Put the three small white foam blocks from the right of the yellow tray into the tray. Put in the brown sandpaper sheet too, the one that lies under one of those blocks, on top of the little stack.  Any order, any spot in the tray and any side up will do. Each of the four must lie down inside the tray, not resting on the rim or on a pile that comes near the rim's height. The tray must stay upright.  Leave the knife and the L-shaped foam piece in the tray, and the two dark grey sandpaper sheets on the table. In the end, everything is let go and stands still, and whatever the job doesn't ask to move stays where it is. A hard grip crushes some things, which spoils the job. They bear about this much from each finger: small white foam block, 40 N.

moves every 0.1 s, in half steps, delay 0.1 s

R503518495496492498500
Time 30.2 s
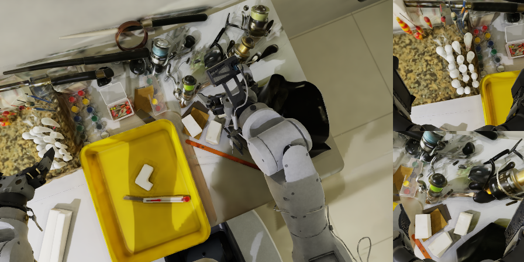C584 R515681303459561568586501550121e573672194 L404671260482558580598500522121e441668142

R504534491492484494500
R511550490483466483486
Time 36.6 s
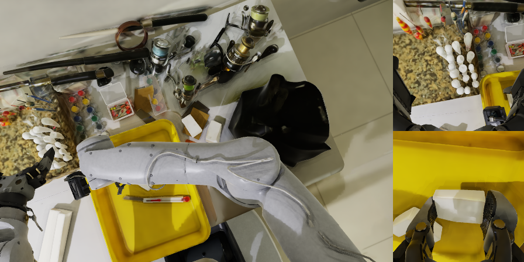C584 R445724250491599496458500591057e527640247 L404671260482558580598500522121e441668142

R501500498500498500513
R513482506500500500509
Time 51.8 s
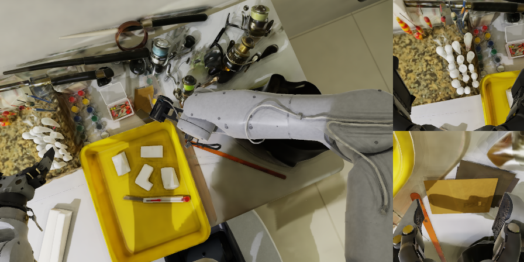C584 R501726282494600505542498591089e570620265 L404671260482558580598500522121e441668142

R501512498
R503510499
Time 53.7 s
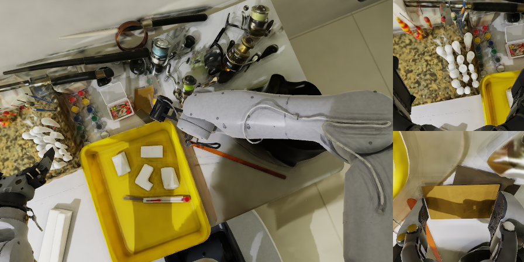C584 R501728283494600505542498591078e570621265 L404671260482558580598500522121e441668142

R503502499500500500495
R501502498500500500495
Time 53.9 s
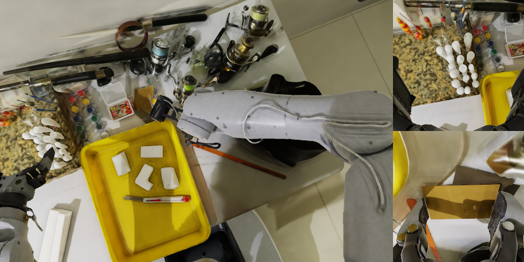C584 R501728283494600505542498591078e570621265 L404671260482558580598500522121e441668142

R504482491500498500506
R508460482498496499500
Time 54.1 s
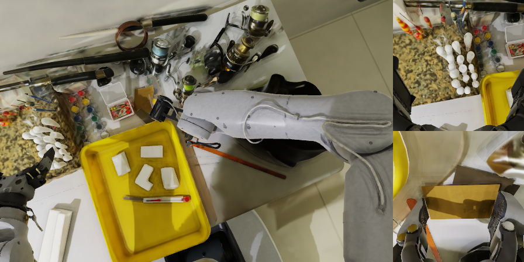C584 R502727281494600505541498591078e571620265 L404671260482558580598500522121e441668142

R515420472500474500500
R517390464500452500500
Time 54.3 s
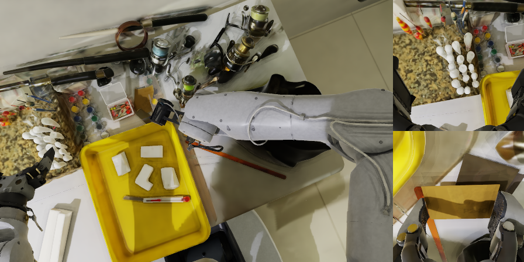C584 R503720278494600503534499594078e574616266 L404671260482558580598500522121e441668142

R508398451500438500500
R496420443502434501500e528466497
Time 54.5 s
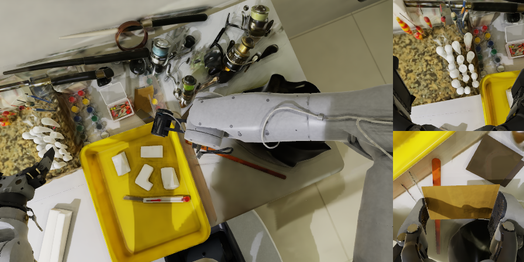C584 R504710273494600501512499599078e578611266 L404671260482558580598500522121e441668142

R487456430502430501500e504490500
R472478427499430502500
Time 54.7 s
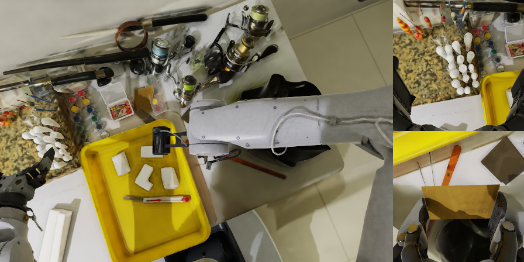C584 R504705266494600500486499599078e578609266 L404671260482558580598500522121e441668142

R469492426498430499500
R468496427500430500500
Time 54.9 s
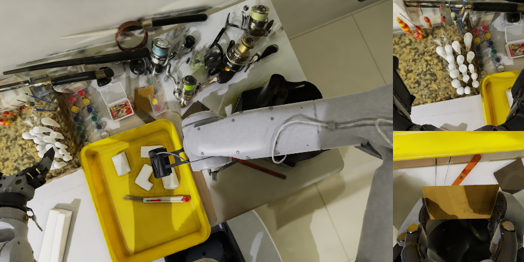C584 R501704258495600498462500592078e576608267 L404671260482558580598500522121e441668142

R469498426500428500500e459510507
R469498424500428500500e455514506
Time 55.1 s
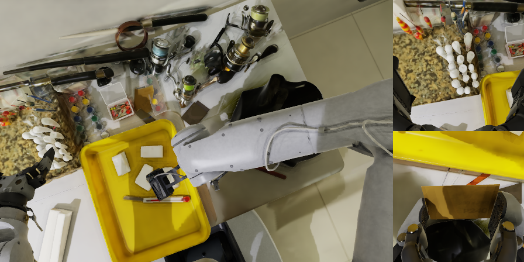C584 R499704251496600497439500579078e572609267 L404671260482558580598500522121e441668142

R466498418499428502500
R465498415499428502500
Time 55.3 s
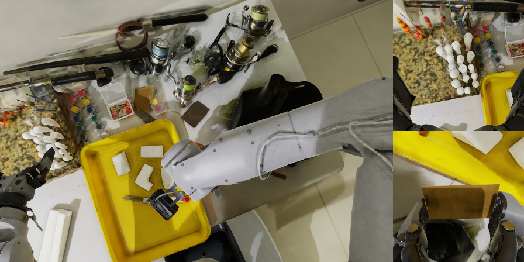C584 R495704243496600495421500561078e567610268 L404671260482558580598500522121e441668142

R463498405497428501500
R459498395498428499500
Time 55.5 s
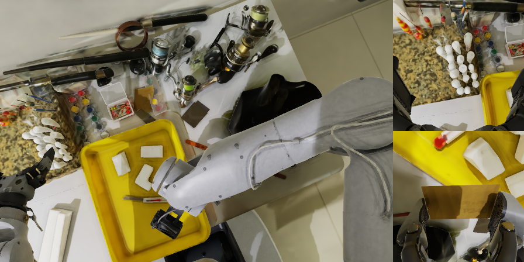C584 R492704234498600494408500539078e559610268 L404671260482558580598500522121e441668142

R452510385500442500500
R447522378499456502500e391542473
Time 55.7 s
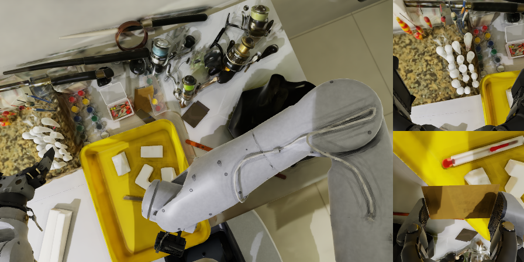C584 R488704223499600494402500518078e550612267 L404671260482558580598500522121e441668142

R453560412499478502500
R457590445499494502500
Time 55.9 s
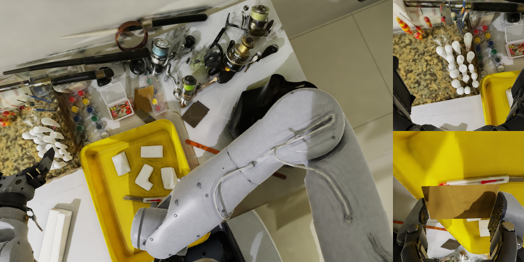C584 R483709214499600494400499508078e541618264 L404671260482558580598500522121e441668142

R472594474
R480578482
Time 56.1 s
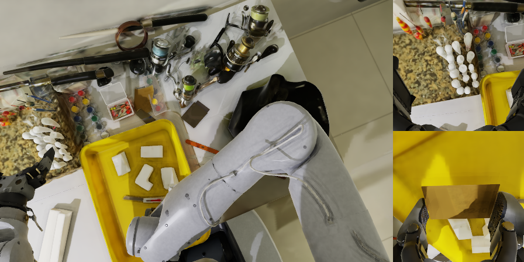C584 R480719211499600494400499508078e537624261 L404671260482558580598500522121e441668142

R486552491
R492534494
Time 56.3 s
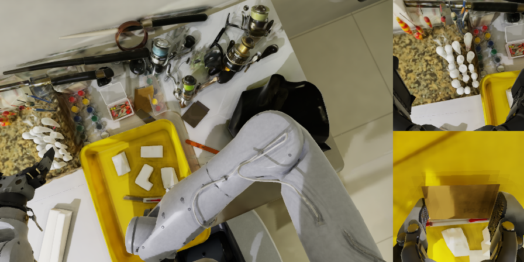C584 R479725210499600493400500509078e535628259 L404671260482558580598500522121e441668142

R495514497
R496504500e490496498
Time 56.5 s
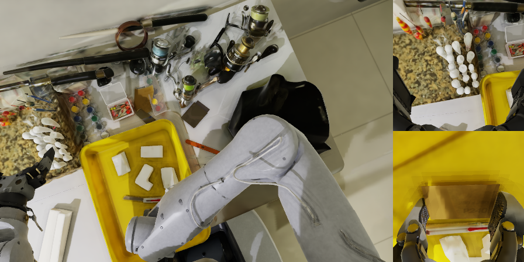C584 R478727210499600493400500509078e535629258 L404671260482558580598500522121e441668142

Re491492500
R496500505
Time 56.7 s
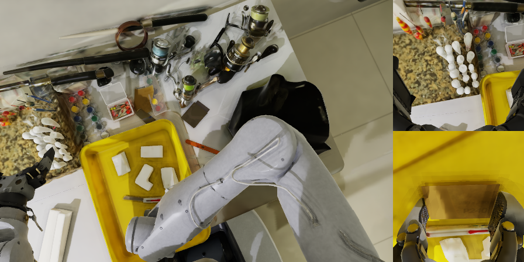C584 R478727210499600493400500508078e534629258 L404671260482558580598500522121e441668142

R496500503
R496498503
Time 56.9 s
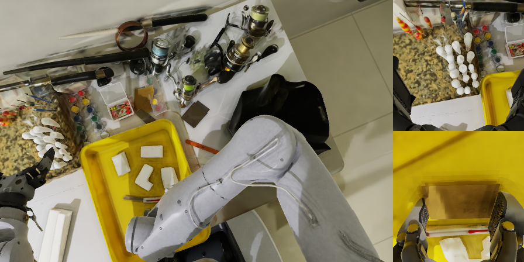C584 R478727210499600493400500509078e534629258 L404671260482558580598500522121e441668142

R497498501
hold
hold
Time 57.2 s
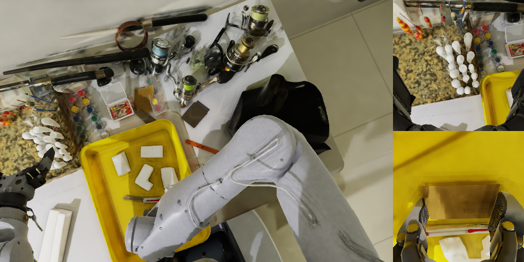C584 R478727210499600493400500509078e534628258 L404671260482558580598500522121e441668142

hold
R498498499500500500514
R500498500500500500513
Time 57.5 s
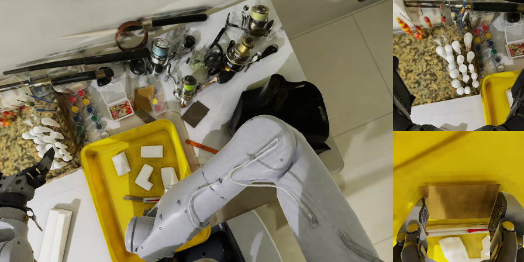C584 R478727210499600493400500509081e534628258 L404671260482558580598500522121e441668142

R500476500500498500509
R500454500
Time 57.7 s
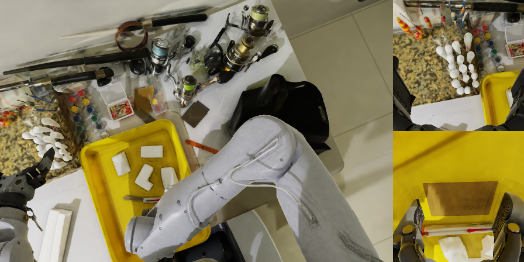C584 R478725210500600493400500509090e534627258 L404671260482558580598500522121e441668142

R505418518
R513392533
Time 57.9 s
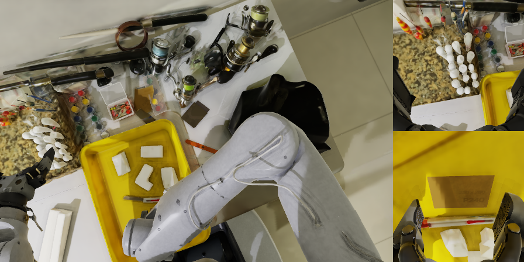C584 R479718210500600493400501508090e535623261 L404671260482558580598500522121e441668142

R524394562
R533410581
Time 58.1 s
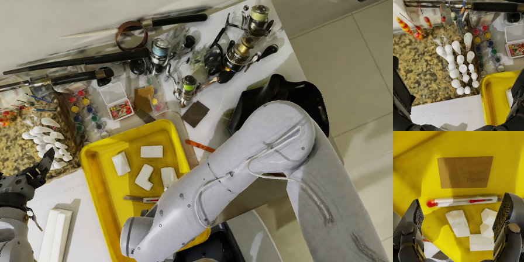C584 R481707215500600493400500507090e540615264 L404671260482558580598500522121e441668142

R530440573
R521462554e538442513
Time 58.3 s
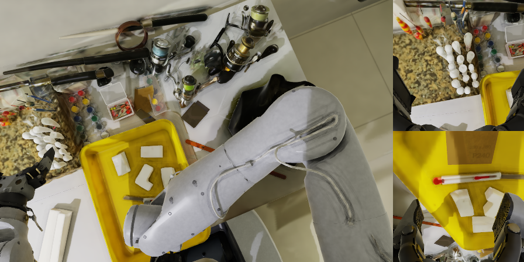C584 R484701223499600494400500508090e545609267 L404671260482558580598500522121e441668142

R511484523e514462504
R507494514
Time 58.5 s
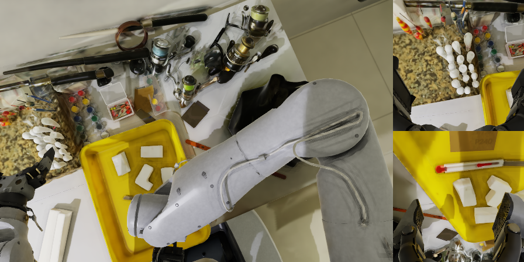C584 R485698226499600493400500508090e548605268 L404671260482558580598500522121e441668142

hold
hold
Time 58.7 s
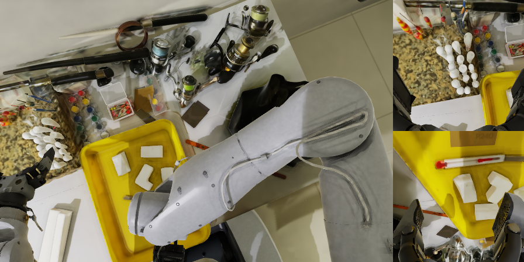C584 R485698226499600493400500508090e548604268 L404671260482558580598500522121e441668142

hold
hold
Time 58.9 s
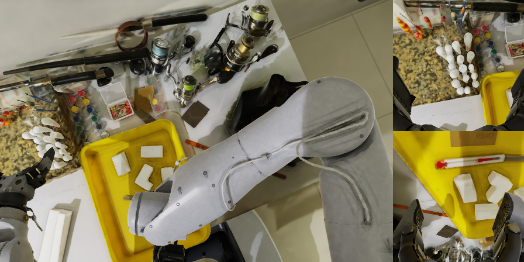C584 R485698226499600493400500508090e548604268 L404671260482558580598500522121e441668142

hold
hold
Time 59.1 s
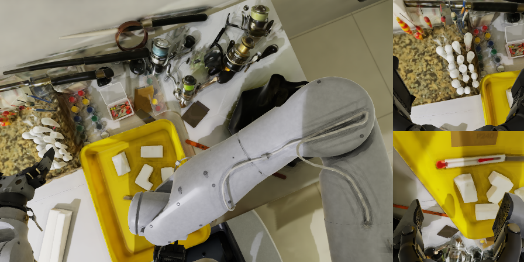C584 R486698226499600493400500508090e548604268 L404671260482558580598500522121e441668142

hold
hold
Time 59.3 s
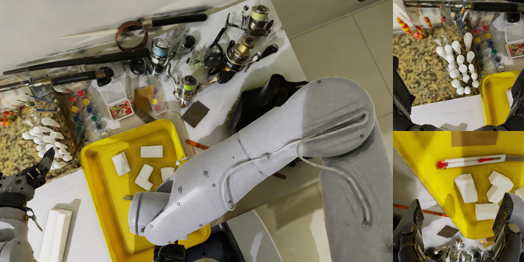C584 R486698226499600493400500508090e548604268 L404671260482558580598500522121e441668142

hold
hold
